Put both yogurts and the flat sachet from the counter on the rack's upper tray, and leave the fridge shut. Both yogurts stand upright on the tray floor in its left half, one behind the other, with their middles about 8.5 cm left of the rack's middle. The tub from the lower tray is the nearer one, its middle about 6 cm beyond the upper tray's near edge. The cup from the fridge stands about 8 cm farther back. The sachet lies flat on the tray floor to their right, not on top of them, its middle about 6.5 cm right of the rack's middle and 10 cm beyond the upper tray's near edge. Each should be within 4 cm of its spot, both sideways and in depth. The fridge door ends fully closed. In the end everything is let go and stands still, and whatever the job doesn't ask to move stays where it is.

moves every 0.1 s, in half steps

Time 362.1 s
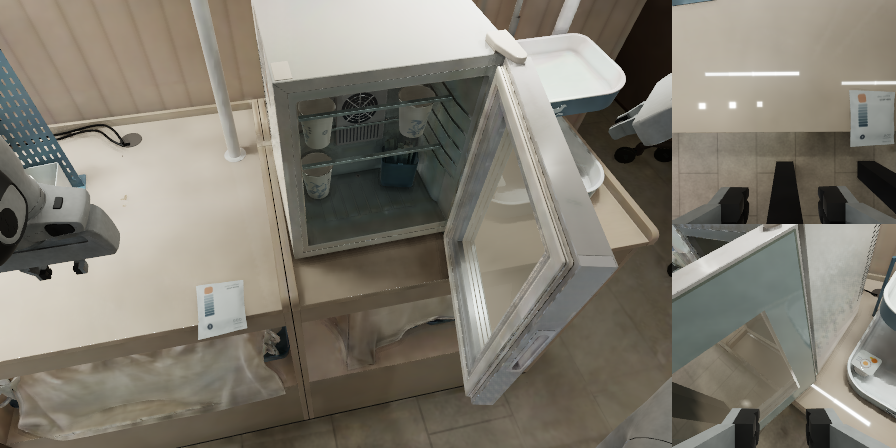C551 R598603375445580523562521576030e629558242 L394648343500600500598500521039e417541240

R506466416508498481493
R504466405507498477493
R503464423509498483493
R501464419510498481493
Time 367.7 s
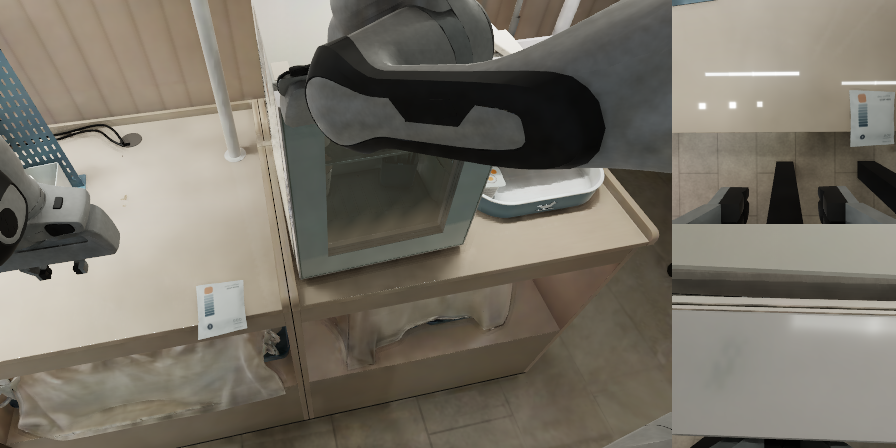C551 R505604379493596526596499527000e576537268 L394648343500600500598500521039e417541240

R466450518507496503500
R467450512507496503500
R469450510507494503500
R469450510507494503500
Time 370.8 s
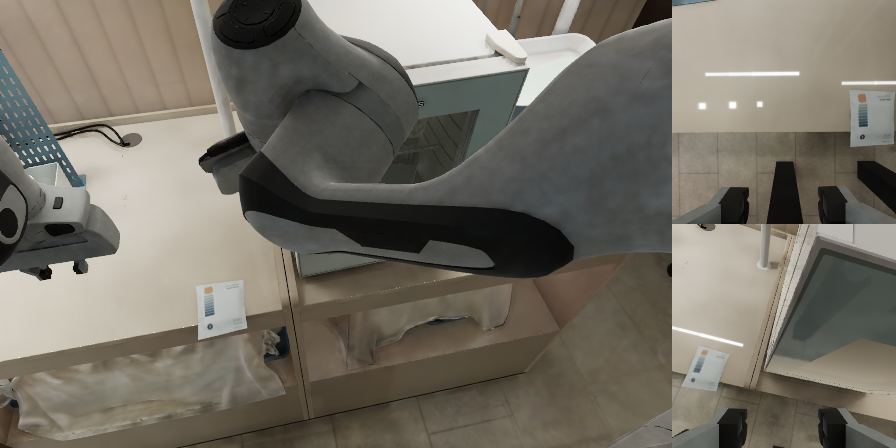C551 R485609361503592539589480541040e573537265 L394648343500600500598500521039e417541240

R421556487510482481500
R431548487505486485500
R433558487505484485500
R439564490510480481500
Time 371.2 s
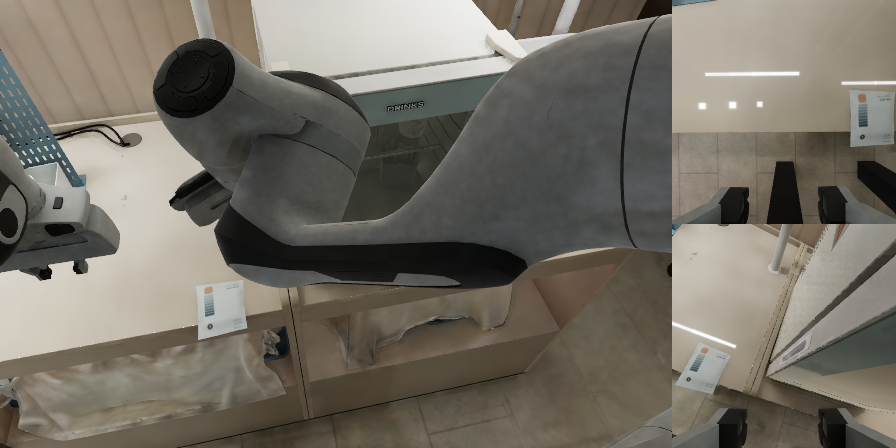C551 R476615358506589546583470547040e568538272 L394648343500600500598500521039e417541240

R445566489512480482500
R446580485512476480500
R450588484514474478500
R460578488512478480500
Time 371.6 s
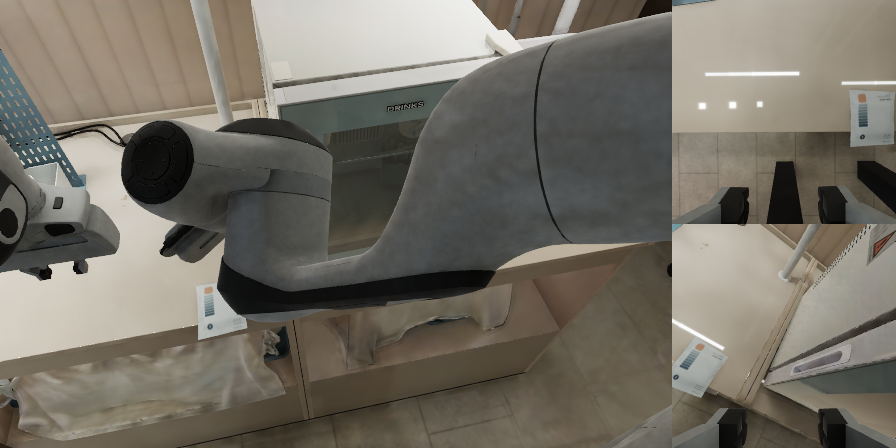C551 R469625356509583555572457554040e564540278 L394648343500600500598500521039e417541240

R468584488512476480500
R474588489514474478500
R481576490514478482500
R488586488514478480500
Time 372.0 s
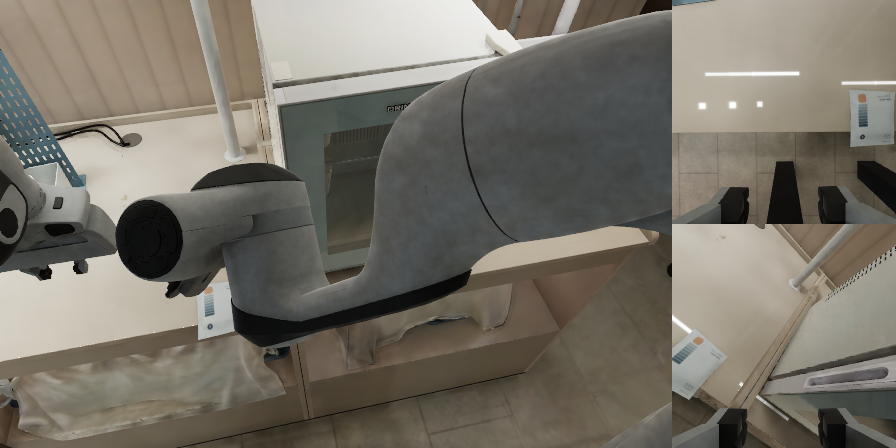C551 R464636354508577564560445558040e559542285 L394648343500600500598500521039e417541240

R494592487517474477500
R500580488514480480500
R501586486516478479500
R502590488521476477500
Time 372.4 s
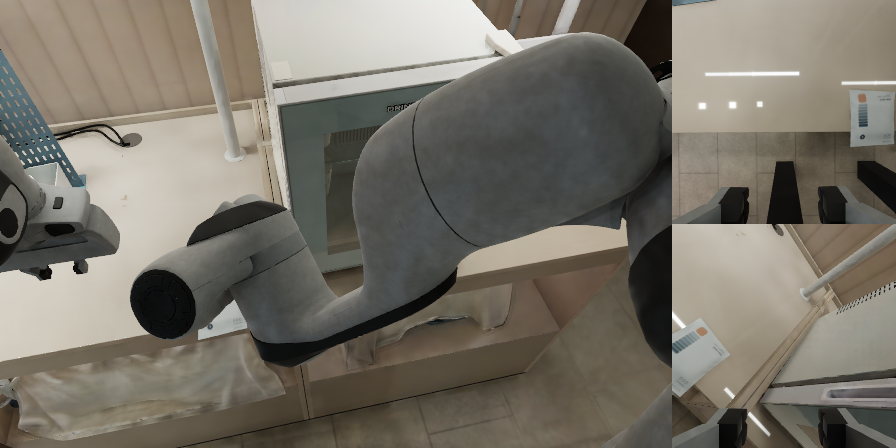C551 R462647352504570572546435560040e554545290 L394648343500600500598500521039e417541240

R504578491518482479500
R503586486519482477500
R499588485523480478500
R498578489522482480500
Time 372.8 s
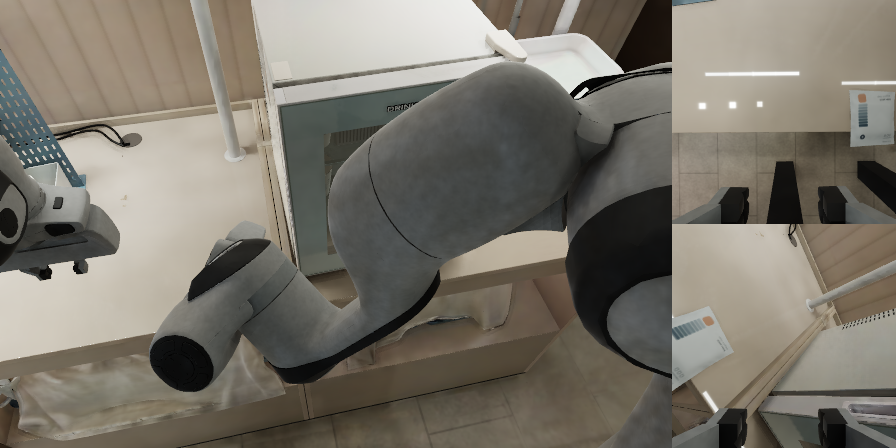C551 R461657351501563578534426559040e549548294 L394648343500600500598500521039e417541240

R495584485524482480500
R493588484528482481500
R492578486526484483500
R487584483528484483500
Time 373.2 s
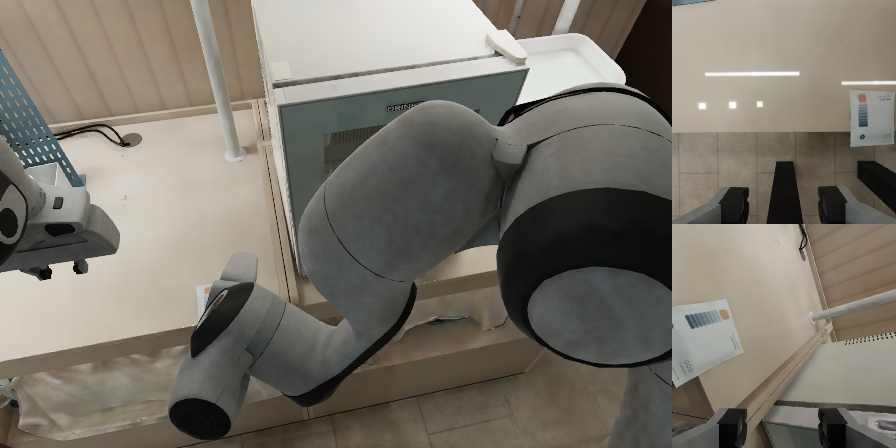C551 R459670347496551586519416551040e540555298 L394648343500600500598500521039e417541240

R481586484532484484500
R478578488531486486500
R470582484533488488500
R467584481537488489500
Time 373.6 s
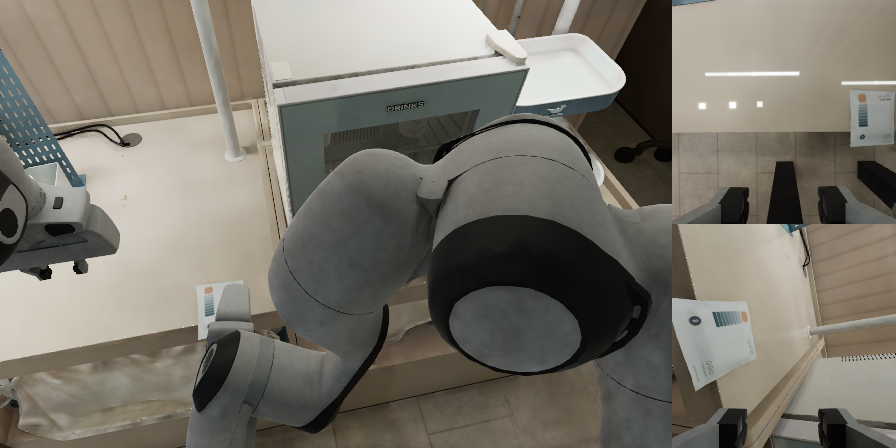C551 R456681343490538592510408539040e530564300 L394648343500600500598500521039e417541240

R466578485534490490500
R465582481536490493500
R463584481540490493500
R466576485538492493500
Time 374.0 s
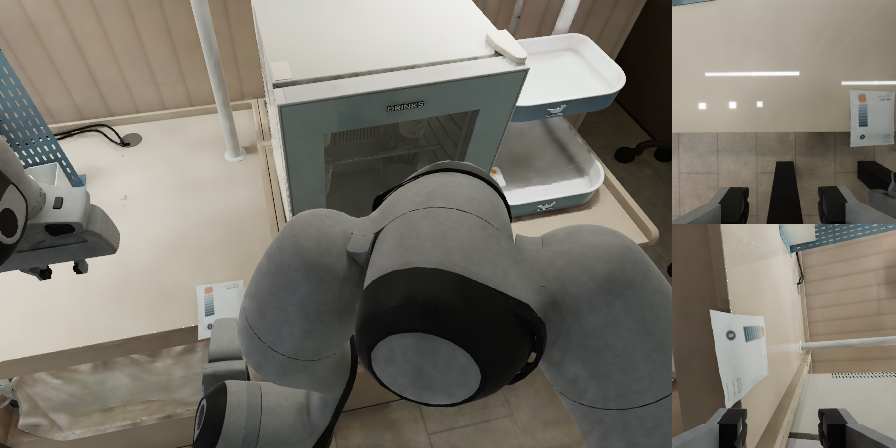C551 R452691338483523596504403523040e519576298 L394648343500600500598500521039e417541240

R461580489540492493500
R458584496542490494500
R463570503536492495500
R470554529527496495500
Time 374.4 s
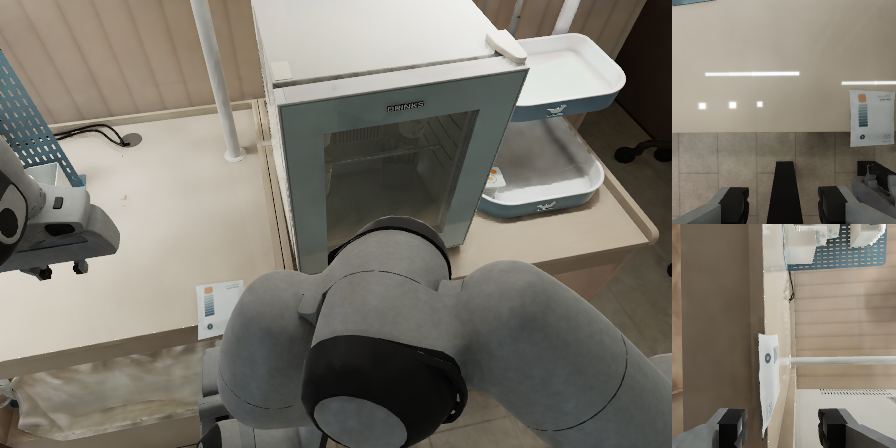C551 R447701336478508597501400509040e510589295 L394648343500600500598500521039e417541240

R476534548519500498500
R480516559513502498500
R489504549511504498500
R490504541507504497500
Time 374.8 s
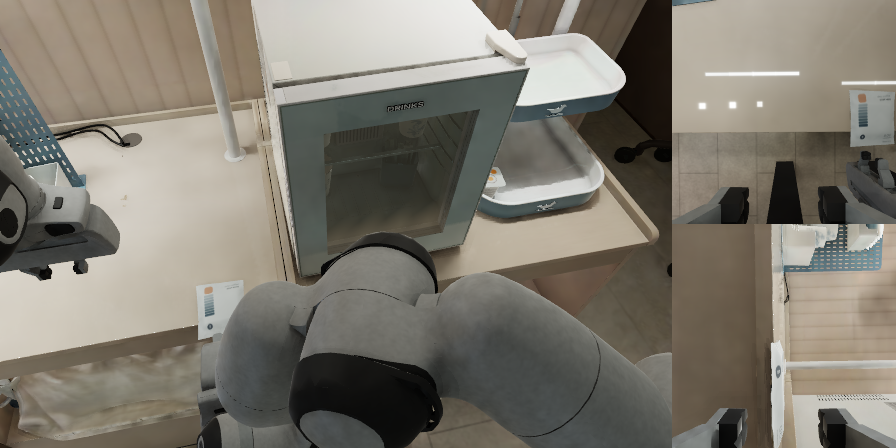C551 R443705342476502597502400502040e508596295 L394648343500600500598500521039e417541240

R493506535505504497500
R496510534503502494500
R497510534503502494500
R497512534503502494500
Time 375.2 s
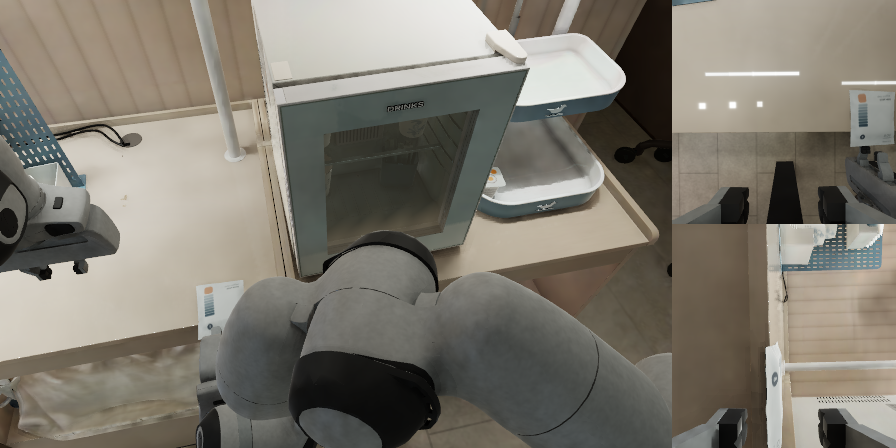C551 R442705345476501597502400502040e508597296 L394648343500600500598500521039e417541240

R498510532503504494500
R498510532503504494500
R497510528503504493500
R497510524503502493500
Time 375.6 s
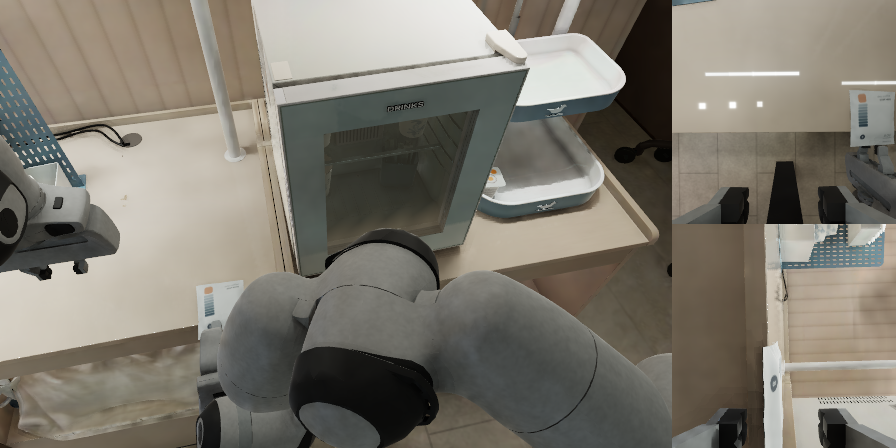C551 R442705348477501597503400502040e508597297 L394648343500600500598500521039e417541240

R501510518503502493500
R501510515503502493500
R502510513503504494500
R502510511503504494500
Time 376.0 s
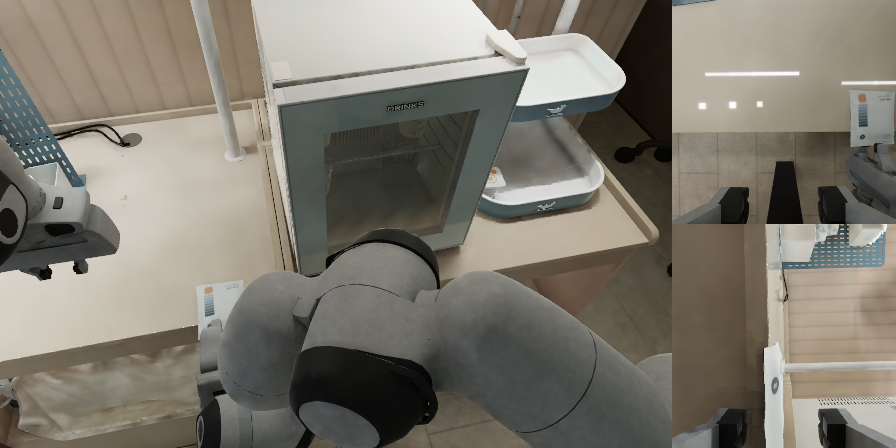C551 R442705349476501597502400502040e508598297 L394648343500600500598500521039e417541240

R502508511503504494500
R502508511503504494500
R502506509
R503502505
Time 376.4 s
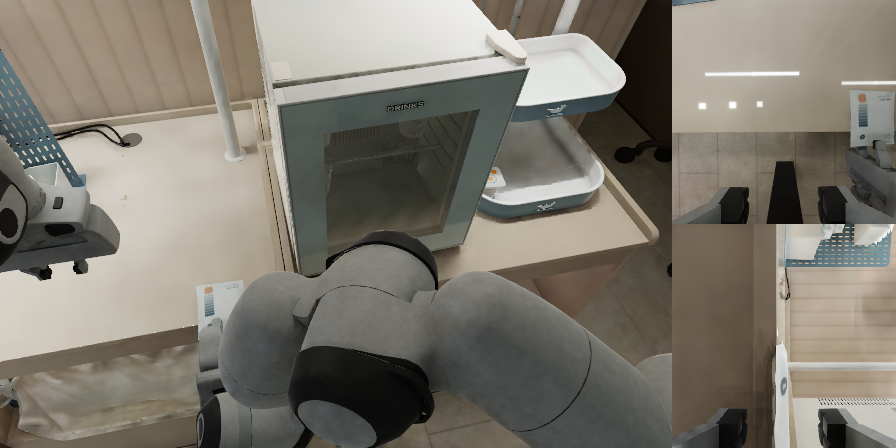C551 R442706350477501597500400501040e508599298 L394648343500600500598500521039e417541240

hold
R502496498
R500496498
R501496496
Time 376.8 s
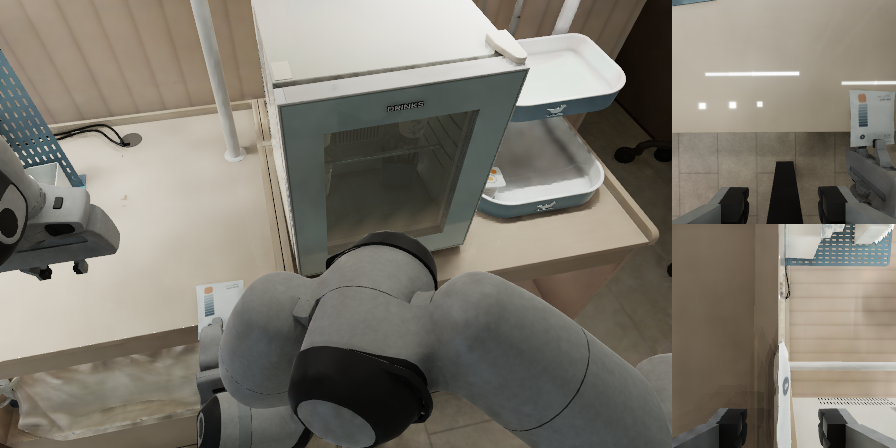C551 R442707351478501597499400500040e508599298 L394648343500600500598500521039e417541240

R501496496
R501498496
R501498496
R501498496
R501498496
R501498496500500500495
R503498496500500500495
R502498498500500500491
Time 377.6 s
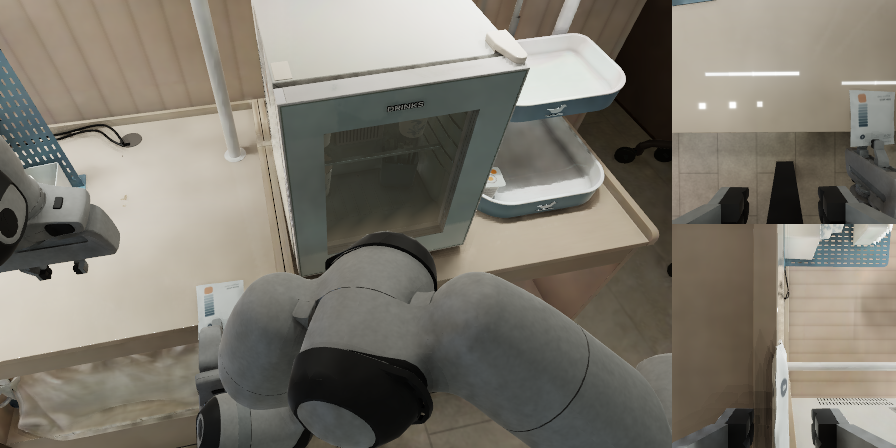C551 R441706350478500597500400500031e508599298 L394648343500600500598500521039e417541240

R504498499500500500491
R504500501500500500491
R504500501500500500491
R504498501500500500491
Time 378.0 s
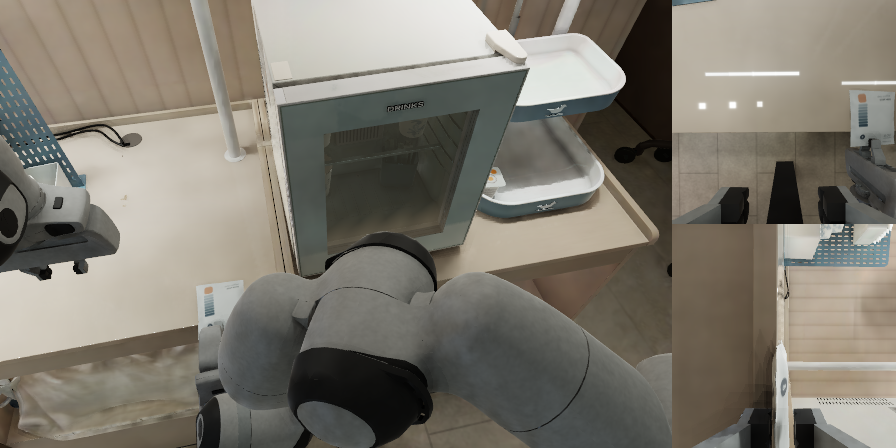C551 R441706350478500597500400500012e508599298 L394648343500600500598500521039e417541240

R502498500500500500495
R502498500500500500495
R502498500500500500495
hold
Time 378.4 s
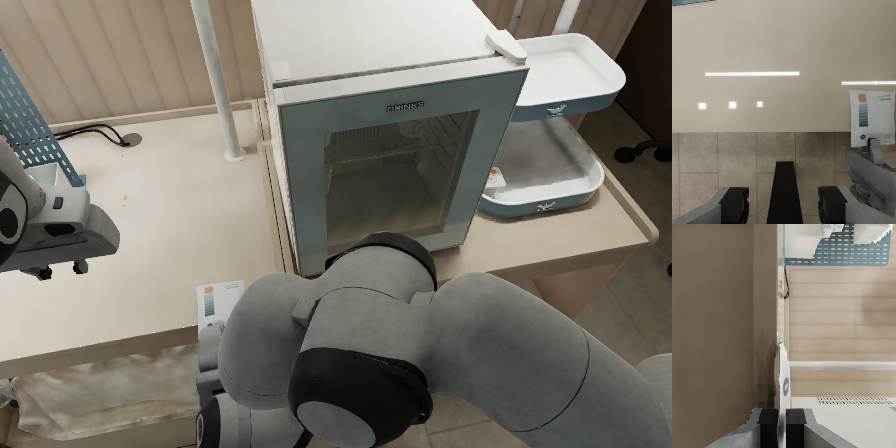C551 R442706350478500598500400500003e508599298 L394648343500600500598500521039e417541240

hold
hold
R502498500500500500506
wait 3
R508472491
R516446483
R540422471492498498500
R562406463484498497500
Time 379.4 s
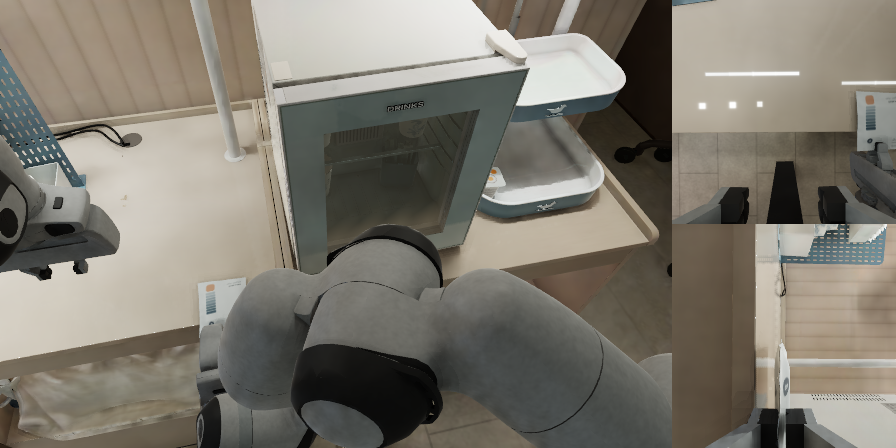C551 R444701349479500598499400500003e510593297 L394648343500600500598500521039e417541240

R581412463476498497500
R592424465470498496500
R597436472466498497500
R577454480472498499500
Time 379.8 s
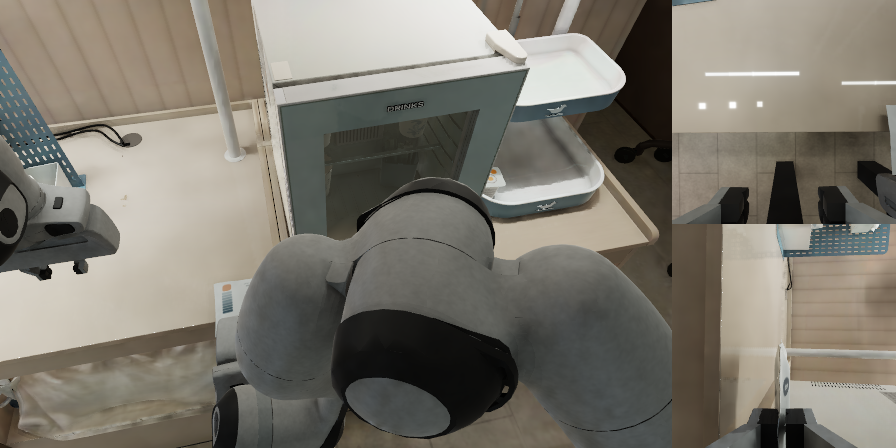C551 R456690344479512597496401512003e518575295 L394648343500600500598500521039e417541240

R591448481467504500500
R606438478463510501500
R619426476459520502500
R624412479456526504500
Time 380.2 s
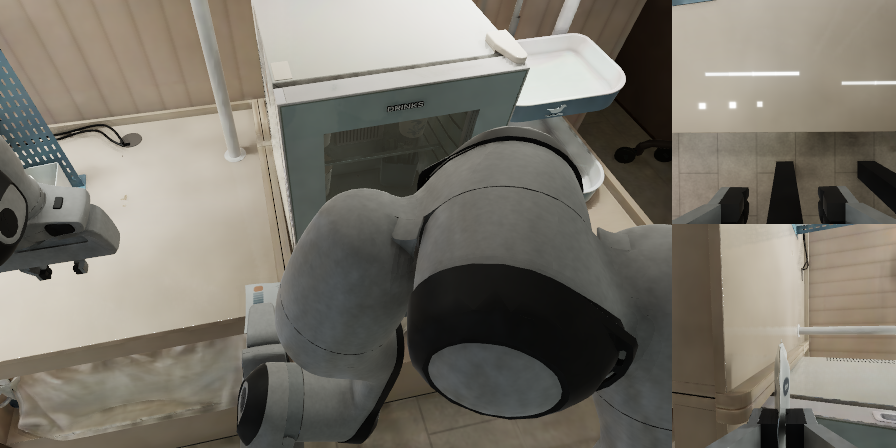C551 R472683342488530595497405529003e531561293 L394648343500600500598500521039e417541240

R619406484458530506500
R610406491462532505500
R605410494464534505500
R601416495465534503500
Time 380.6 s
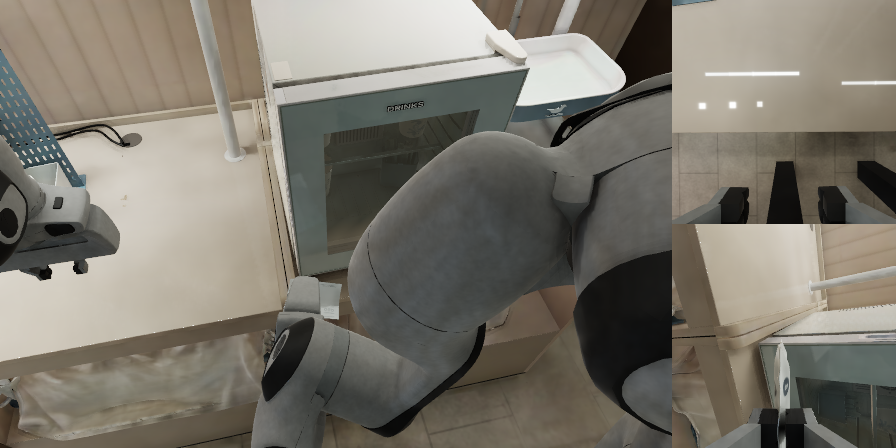C551 R490671341506548587507413548003e549546286 L394648343500600500598500521039e417541240

R597418494467534504500
R596420496467534504500
R598418499466534506500
R598418500466534506500
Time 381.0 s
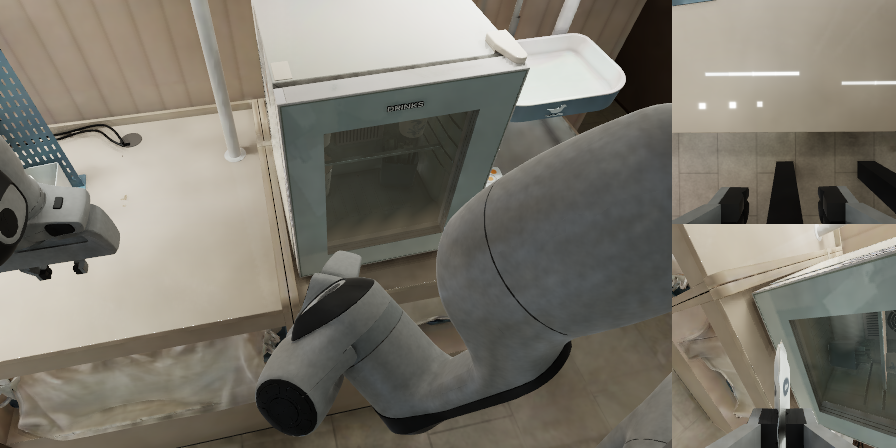C551 R505661340524563573520423560003e565539275 L394648343500600500598500521039e417541240

R603414504468534508500
R607414506468534508500
R615412516469534510500
R622410523471532511500
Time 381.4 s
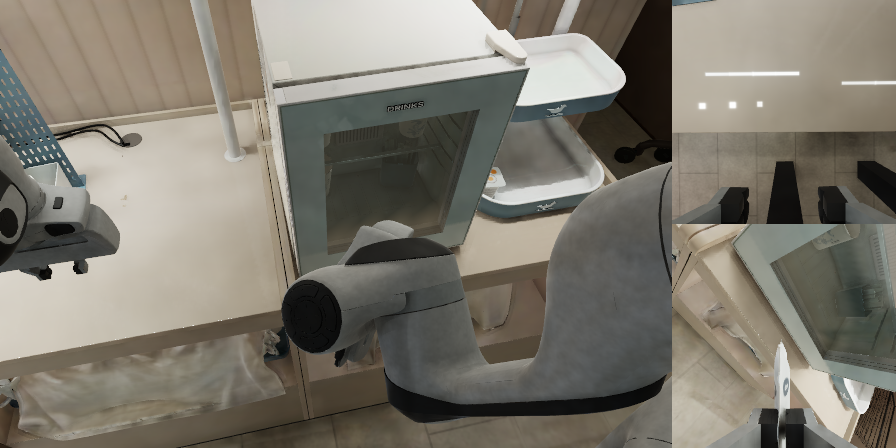C551 R522649341537576553536435567003e581537263 L394648343500600500598500521039e417541240

R614420530480526510500
R600430531484520507500
R588440529488516508500
R561456522493510505500
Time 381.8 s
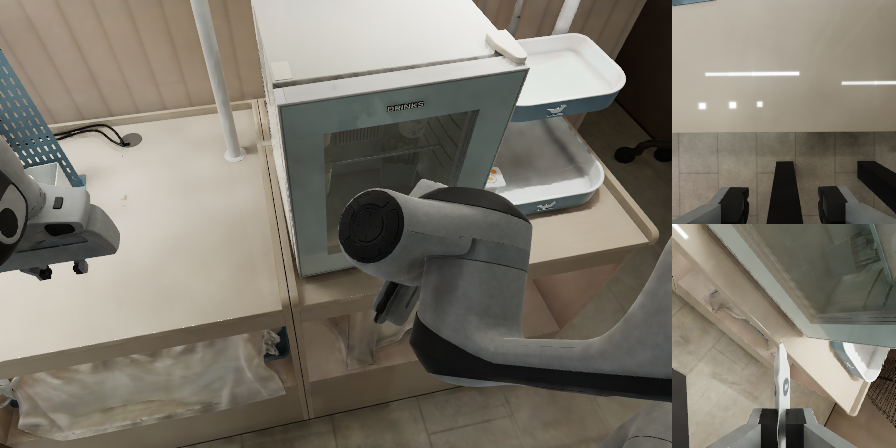C551 R538640345540582540548444567003e594539254 L394648343500600500598500521039e417541240

R559460530495508505500
R563460534495506505500
R573456543495508505500
R560460538497506504500
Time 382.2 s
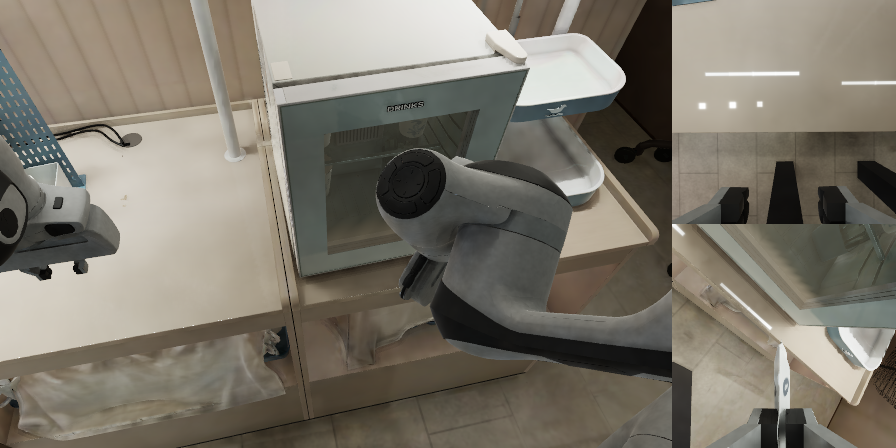C551 R547636349540585535553448566003e598541250 L394648343500600500598500521039e417541240

R561456542499504504500
R562454549499502504500
R569450556501502504500
R557454552
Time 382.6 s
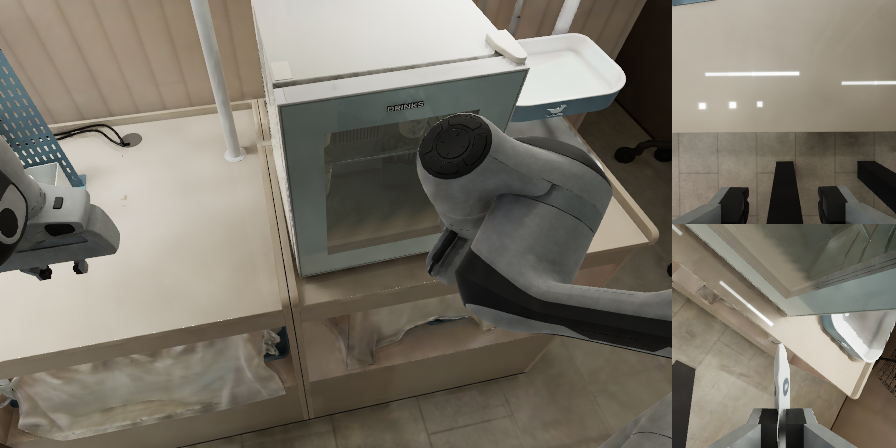C551 R557633354538587531557451566003e600542247 L394648343500600500598500521039e417541240

R560452558504500503500
R563452563506500503500
R572450573506500503500
R561454565508498502500
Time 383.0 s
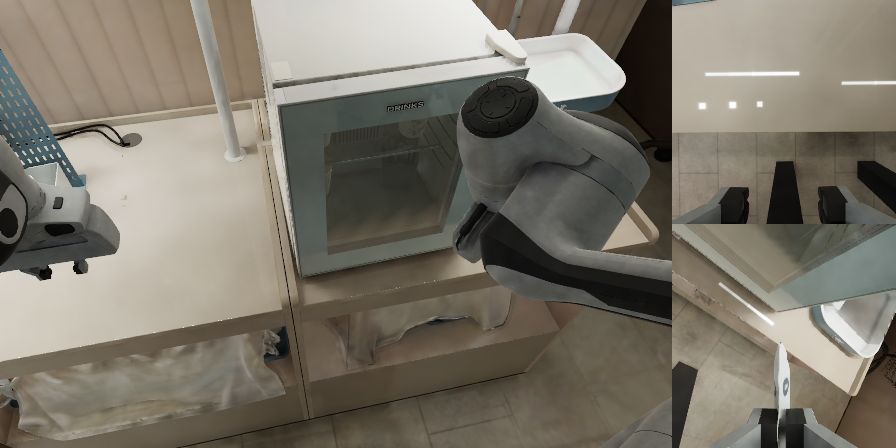C551 R565629359536589529561454565003e601542246 L394648343500600500598500521039e417541240

R564454567508498500500
R566454570508498500500
R575450576508500500500
R564456567509498498500
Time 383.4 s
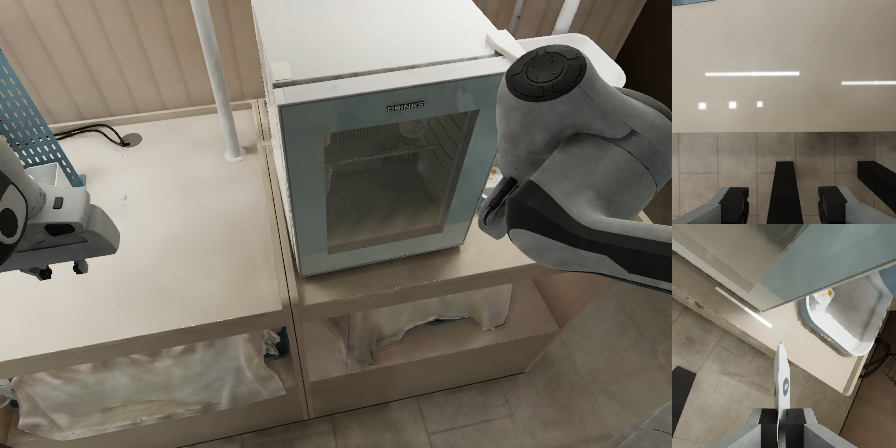C551 R574625366533590529564456563003e602543246 L394648343500600500598500521039e417541240

R568456570507500497500
R571458575507500497500
R578458580505500497500
R567464574505500495500
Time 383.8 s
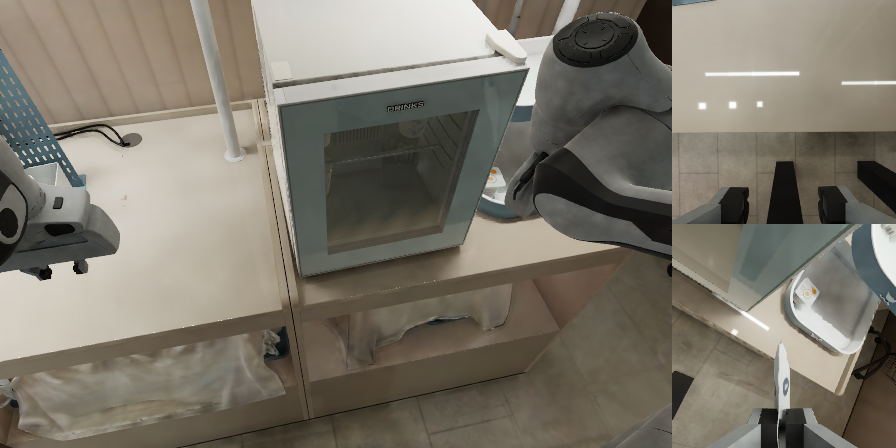C551 R583620371531591529566458562003e602543247 L394648343500600500598500521039e417541240

R569464576505500495500
R572464581503500494500
R579462587503500496500
R569466576
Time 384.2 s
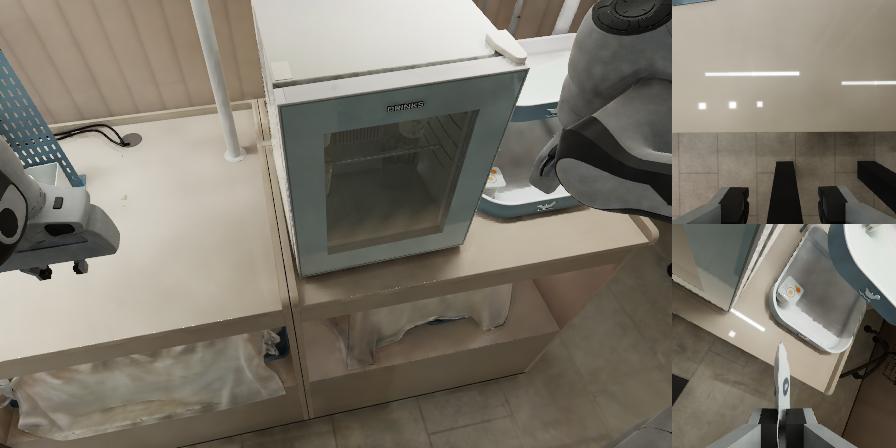C551 R593616378530591530568458561003e602542250 L394648343500600500598500521039e417541240

R568468578503500496500
R570468583505498497500
R577466588
R566470578503498496500
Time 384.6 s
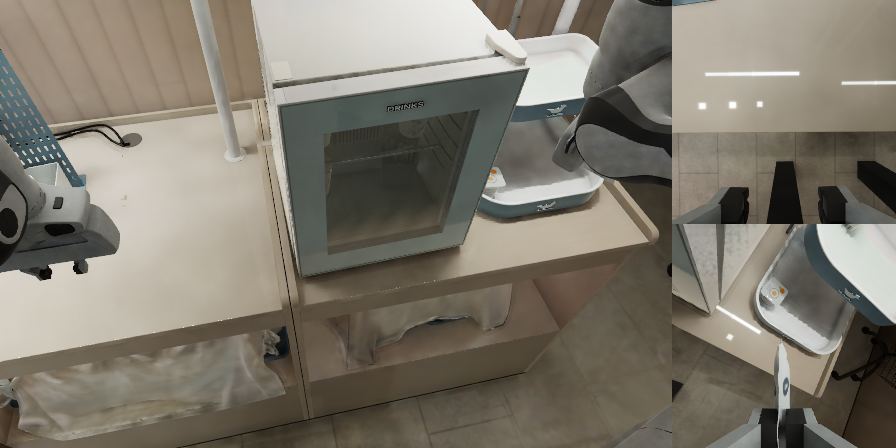C551 R601613386528591530569459560003e601541255 L394648343500600500598500521039e417541240

R565472584505494495500
R564472592507490495500
R568474601507488493500
R559476587505490493500
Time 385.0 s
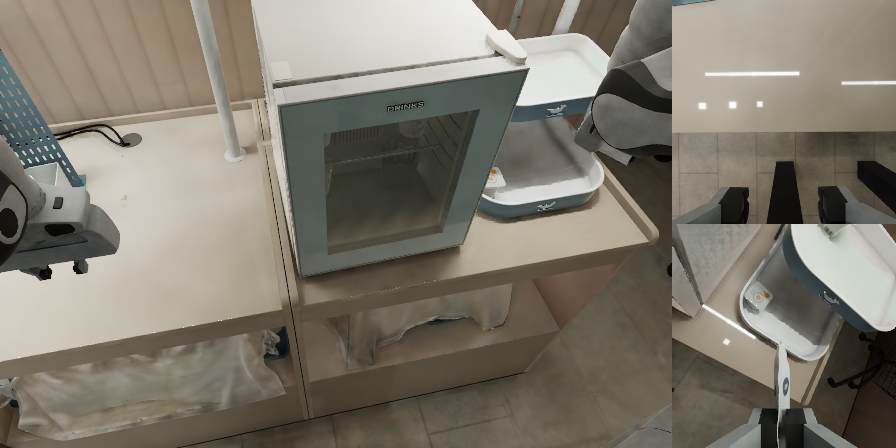C551 R610611394525591534567459561003e599539261 L394648343500600500598500521039e417541240

R557480595508486491500
R554482602510480490500
R558484609512476488500
R551484593511480488500
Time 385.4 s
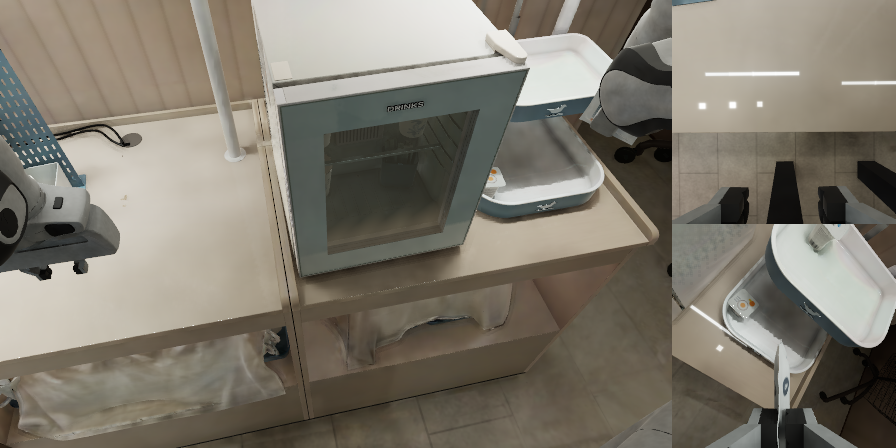C551 R617610404521589540562456565003e597539269 L394648343500600500598500521039e417541240

R550488599511478484500
R545490604513472484500
R544490608516470483500
R547496615518466479500
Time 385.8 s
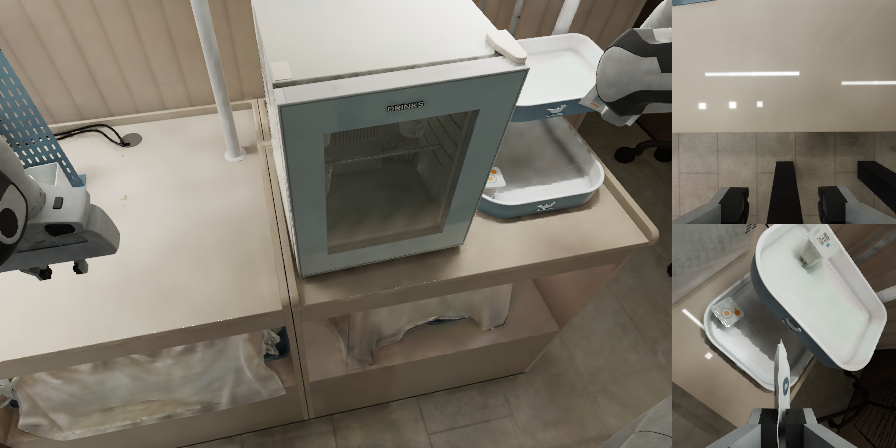C551 R622611415515586548553452570003e592539280 L394648343500600500598500521039e417541240

R546498621519462475500
R539498605517468475500
R538502609517466473500
R539506613517464473500
